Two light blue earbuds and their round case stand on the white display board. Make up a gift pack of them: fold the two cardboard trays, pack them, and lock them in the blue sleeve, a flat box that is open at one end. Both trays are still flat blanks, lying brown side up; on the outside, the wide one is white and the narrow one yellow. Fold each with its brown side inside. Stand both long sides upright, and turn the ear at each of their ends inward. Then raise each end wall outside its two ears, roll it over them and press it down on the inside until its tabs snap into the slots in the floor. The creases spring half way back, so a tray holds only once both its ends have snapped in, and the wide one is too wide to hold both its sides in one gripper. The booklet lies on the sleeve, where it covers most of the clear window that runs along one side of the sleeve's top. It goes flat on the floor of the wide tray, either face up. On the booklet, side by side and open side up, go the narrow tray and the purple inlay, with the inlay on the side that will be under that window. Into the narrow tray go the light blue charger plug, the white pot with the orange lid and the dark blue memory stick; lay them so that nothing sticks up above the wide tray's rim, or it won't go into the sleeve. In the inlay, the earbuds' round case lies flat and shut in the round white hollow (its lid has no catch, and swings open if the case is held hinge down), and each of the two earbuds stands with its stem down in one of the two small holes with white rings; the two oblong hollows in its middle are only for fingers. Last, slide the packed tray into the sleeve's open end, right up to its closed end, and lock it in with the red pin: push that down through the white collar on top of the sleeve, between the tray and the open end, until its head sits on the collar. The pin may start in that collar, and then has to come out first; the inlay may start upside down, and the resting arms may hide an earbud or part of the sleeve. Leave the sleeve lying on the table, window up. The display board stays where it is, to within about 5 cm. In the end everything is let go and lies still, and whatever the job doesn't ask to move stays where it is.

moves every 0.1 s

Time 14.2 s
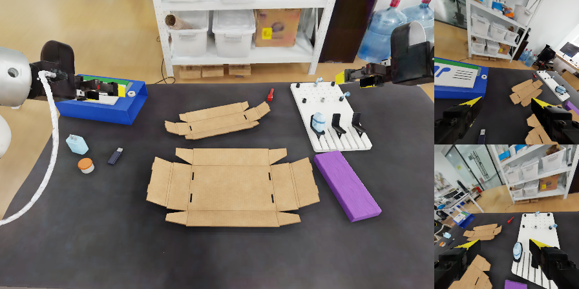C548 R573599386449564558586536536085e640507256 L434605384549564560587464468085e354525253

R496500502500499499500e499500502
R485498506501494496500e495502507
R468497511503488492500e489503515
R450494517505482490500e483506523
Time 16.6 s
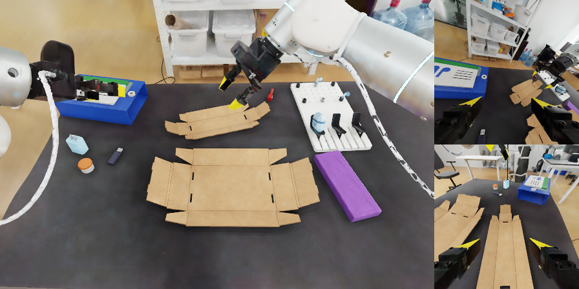C548 R502628407436575482473500596085e604578306 L434605384549564560587464468085e354525253

hold
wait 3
L503500500500501500500e500501501
L513499500501504502500e501503505
L526498500503509504500e502506510
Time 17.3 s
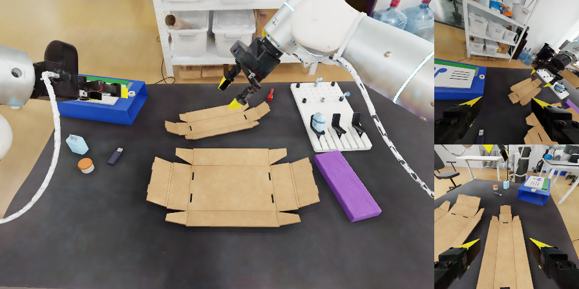C548 R502628407436575482473500596085e604578306 L438605384550564558587466464085e354526254

L538498501505513505500e503510515
L548499500506516506500e504514520
L556501497507519508500e505517524
L559503497508521510500e506520526
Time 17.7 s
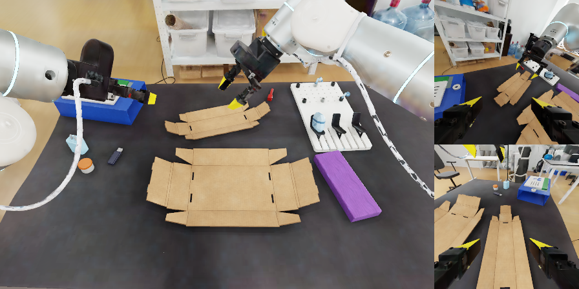C548 R502628407436575482473500596085e604578306 L453605382555565552580478445085e356529259

L559505497509521511500e508522529
L556507498510520512500e509524530
L553511499511520513500e510526530
L548513502511519514500e512528530
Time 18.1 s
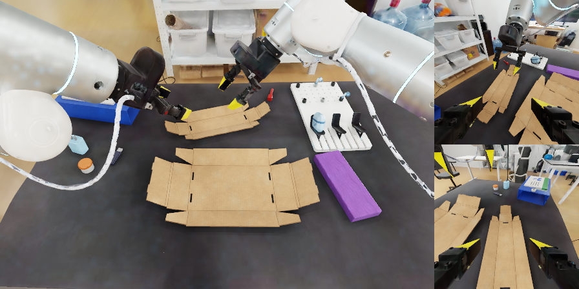C548 R502628407436575482473500596085e604578306 L476611379555571545559505419085e359539271

L542516505511517514500e513529529
L536515510512514513500e514529528
L530516514512512513500e514529526
L525516518511509513500e515528524
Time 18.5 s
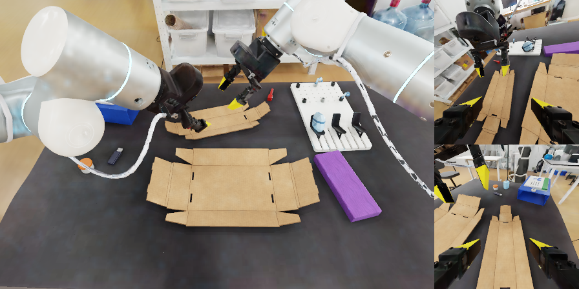C548 R502628407436575482473500596085e604578306 L488619382547575547538530413085e364548281

L520514521510507512500e514526522
L516511522509505510500e514524519
L511509521508503509500e512521515
L508507519506502507500e510517512
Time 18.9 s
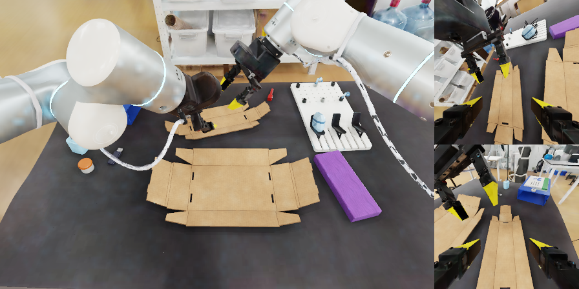C548 R502628407436575482473500596085e604578306 L492624390538575553526547415085e368556287

L507504515504501504500e508513509
L504502510502501502500e505509506
L502501504e502505503
hold
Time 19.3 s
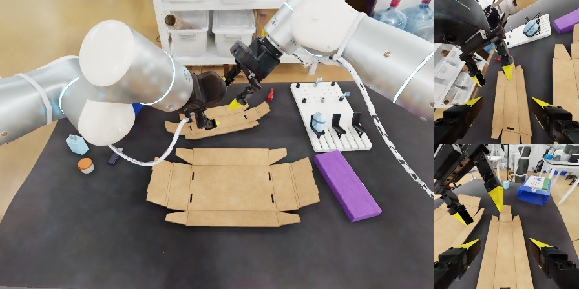C548 R502628407436575482473500596085e604578306 L493624393537575555523550416085e370559289

hold
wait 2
R500507500500500500482 L499505500500500500494
R501513499500500500482 L499509500500500500494
R501518499500500500473 L499511499500500500490
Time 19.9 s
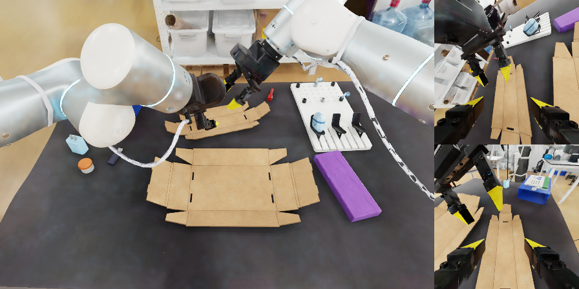C548 R502630407436575482473500596065e604579306 L493626393537575555523550416078e370560289

R501520498500500500482 L499513499500500500493
R500520498500500500473 L499513499500500500490
R501520498500500500482 L499513499500500500494
R501520498500500500473 L499512499500500500490
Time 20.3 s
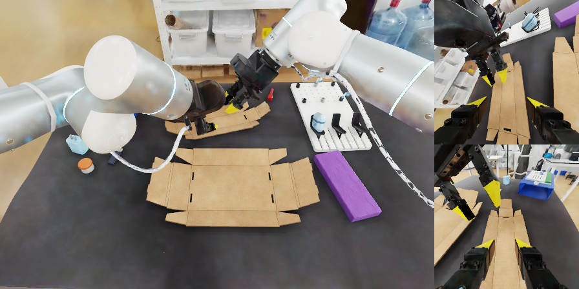C548 R502636406435574482473500596035e605582306 L493630393537575555523550417068e370562290

R501520498500500500482 L499512499499500500493
R501520498500500500473 L500515499499500500495
R501520498500500499482 L500518499
R501516499500500499494 L500519499
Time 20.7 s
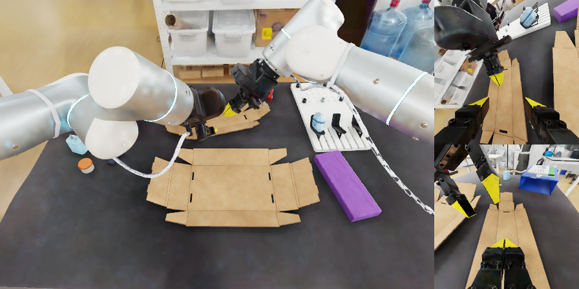C548 R502644406436574482474500596000e606585306 L493635393537575555523550416061e370565290

R500511499 L499517499
R500508500 L499514500
R500505501 L500509500
R500504501 L500507500
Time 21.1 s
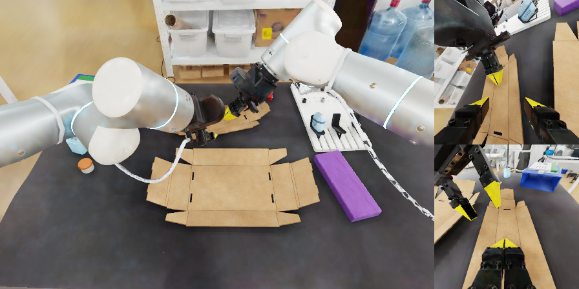C548 R502646405436574482473500596000e606587306 L493640393537575555523550416061e371567291

R501504501 L500506500
R501504501 L500507500
R501504501 L499508499
R501504501 L500508499
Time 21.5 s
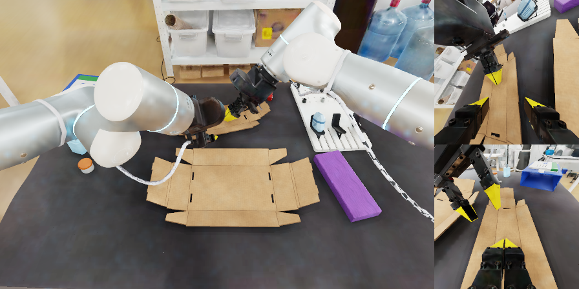C548 R502647405436574482473500596000e606587306 L493642393537575555523550416061e371568291

R501504501 L500507500
R501504501 L500505500
R501504501 L500503500
R502504501
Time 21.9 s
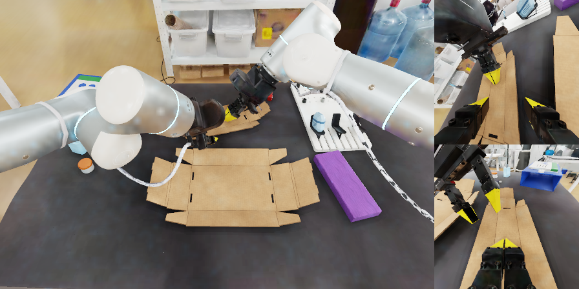C548 R502647406436574482473500596000e606587306 L493643393537575555523550416061e371569291

R502504501
R502504501
R502504501
R502504501
R502504501
R502504501
R502504501 L500501500
R502504501 L500502500
R502504501 L499502505
R502504501 L498501510
R502504501 L497499514
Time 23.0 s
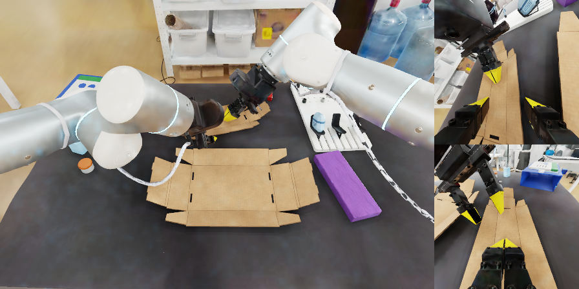C548 R502647406436574482473500596000e606587306 L492644395537575555522550416061e372570292

R502504501 L497498514498500499500
R502504501 L497494513494499498500
R501504500 L496491514490499497500
R501504500 L498478510486499496500
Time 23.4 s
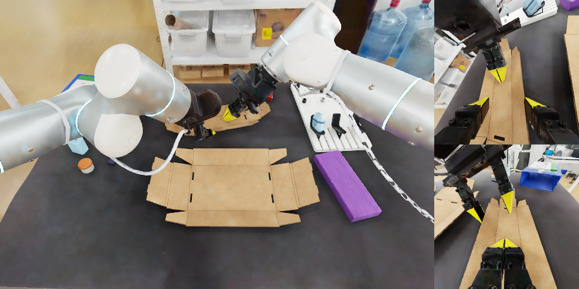C548 R502647406435574482474500596000e606587306 L491643398538579548523542412061e372573293

R501504500 L499469505483499494500
R501504500 L500474508485500492504
R501504500 L498484515487499490500
R501504500 L496497516486498490508
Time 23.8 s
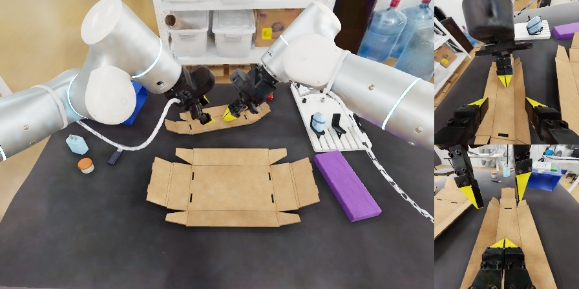C548 R502647406435574482474500596000e606587306 L491635400546584529526518405064e374574294

R501504500 L495503515485499490506
R501504500 L496501516485499490509
R501504500 L497500517485498489506
R501504500 L498499512492499493500
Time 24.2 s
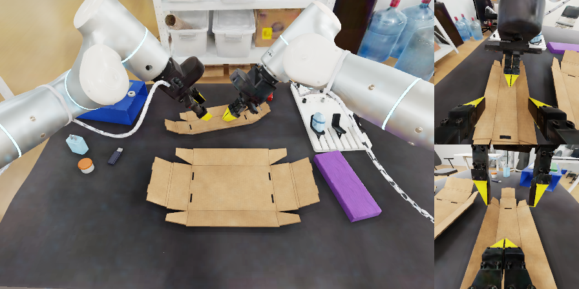C548 R502647406435574482474500596000e606587306 L489637405558581511528493404074e378582296

R501504500 L499499511493499494506
R501504500 L501499507491500494506
R501504500 L499498510491499494500
R501504500 L500498508495500496500
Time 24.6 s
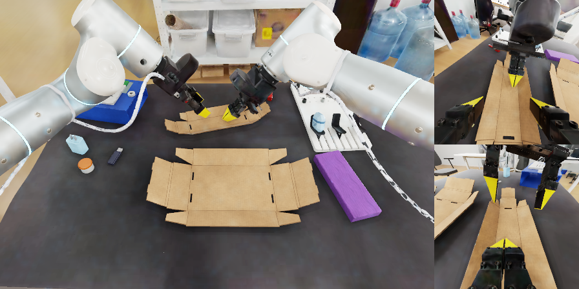C548 R502647406435574482474500596000e606587306 L488637408563577502527480406080e382585298

R501504500 L502497506496500496505
R501504500 L503497505495500496505
R501504500 L501497506494500496500
R501504500 L501497507494500496500
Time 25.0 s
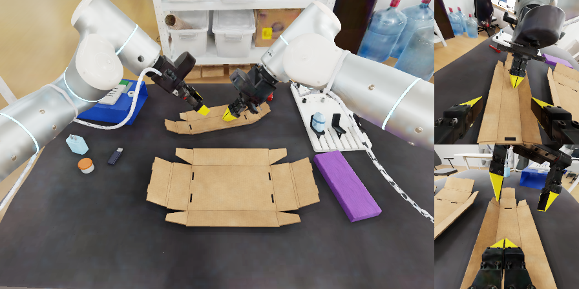C548 R502647406435574482474500596000e606587306 L487637409567574496526471408084e387587300

R501504500 L501497507495500496500
R501504500 L502497505498500497500
R501504500 L503498502
R501504500 L503497500
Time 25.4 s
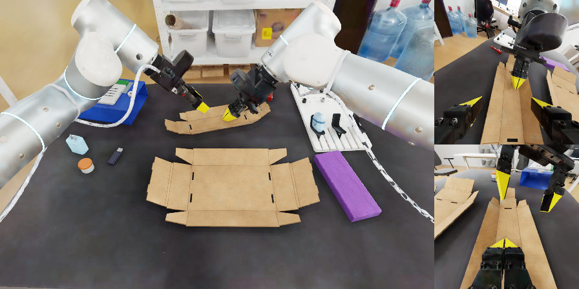C548 R502647406435574482474500596000e606587306 L487637411569572494526467409084e389588301

R501504500 L503497500
R501504500 L502497500
R501504500 L502497500
R501504500 L502498500
R501504500 L501498499
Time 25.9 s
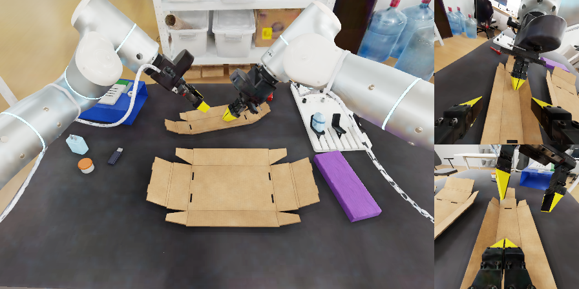C548 R502647406435574482474500596000e606587306 L487637411570571494525468409084e390588301

R501504500 L501499499
R501504500
R501504500
R501504500
R501505500 L500505501495499496500
R501506500 L499510503491499492500
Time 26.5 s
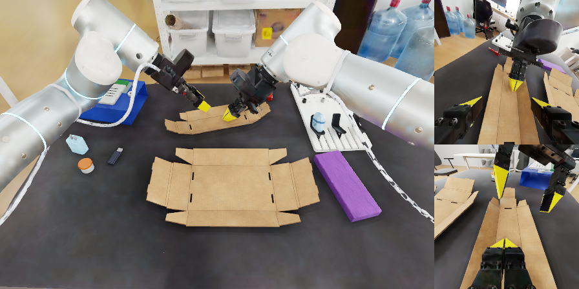C548 R502647406435574482474500596000e606587306 L488636410571570492524465409084e390589301

R501505500 L498516506490498491500
R501505500 L499518507489497491500
R501505500 L502514503493498494500
R501505500 L503511501498499498500
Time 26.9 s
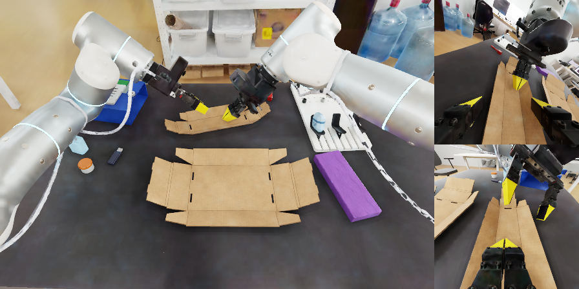C548 R502647406435574482474500596000e606587306 L487642412579560485521451415084e397595302

R501505500 L504505493
R501505500 L503502489
R501505499 L502501486
R501505499 L500500486502500501500
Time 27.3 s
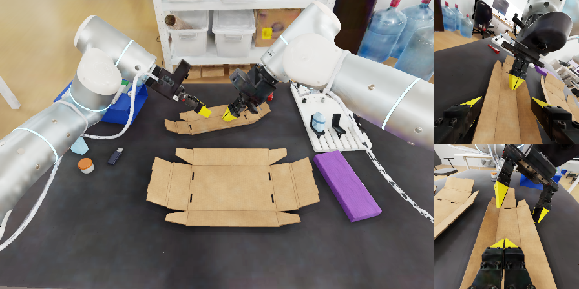C548 R502647406435574483474500596000e606587306 L489642409579560486521451415084e393596301

R502506499 L500499486506502505500
R502505500 L502498484508504509500
R502505500 L504497483510505513500
R502505500 L505496482511506515500
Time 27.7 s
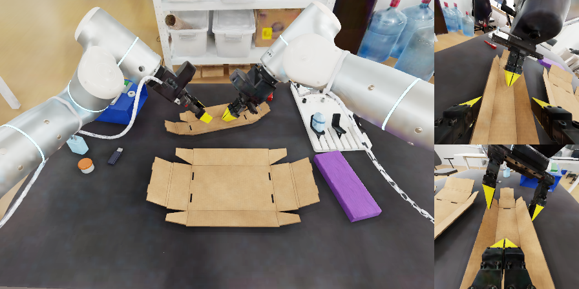C548 R501647406435574482473500596000e606587306 L489642404570571491524465409085e385591299

R502505500 L505497483512505515500
R502505500 L505498485512504514500
R502505500 L504502488512504514500
R502505500 L503504491512503514500
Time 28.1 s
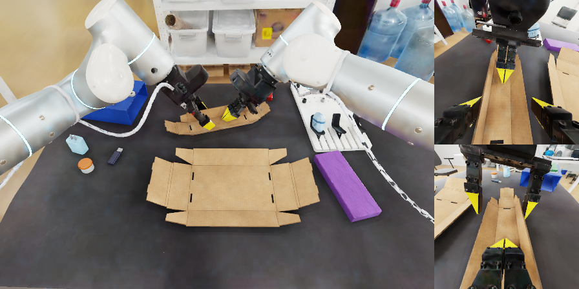C548 R501647406435574482473500596000e606587306 L491642401554584502525486404085e381583298

R502505500 L503507495512502509500
R502505500 L502509496512502505500
R502505500 L498513498506501503500
R502505500 L496515499
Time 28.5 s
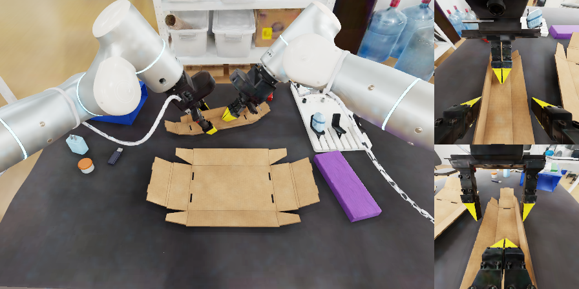C548 R501647406435574482473500596000e606587306 L492644400549587512524500403085e379580297

R503501501 L497513502
R503498502 L498511502
R503497503 L498509501
R501498505 L498506503500500500486
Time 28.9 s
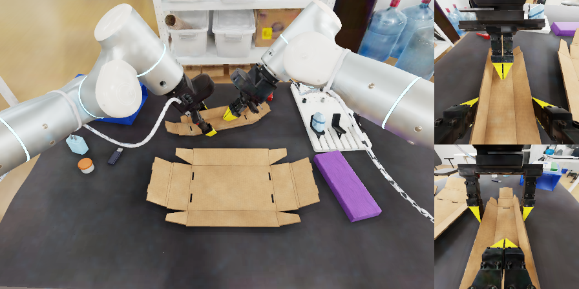C548 R502647406436575482474500596000e605587306 L491647401548587512524500403083e380582297

R499499505 L497505505500500500486
R498499504 L497504506500499500491
R499499503 L497504506500499500483
R499499502 L498503506500500500484
